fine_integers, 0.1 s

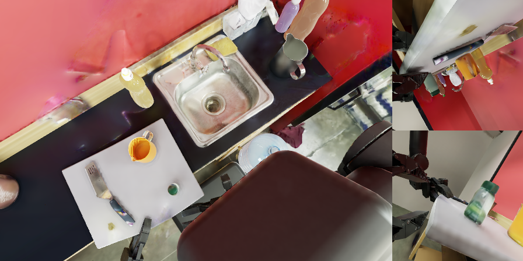R 77 133 9, 33 95 0, 48 -17 -86, 61. L 153 246 10, 61 -79 1, -40 -30 87, 37. Camera 163 19 885, 18 -12 -98, -56 -83 0
7665,13267,851,-16053,-1588,-6731,6059,15326,24628,1001,16366,1072,9138,3723

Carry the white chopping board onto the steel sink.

7666,13264,850,-16043,-1601,-6727,5998,15118,24342,901,16379,1091,9160,0
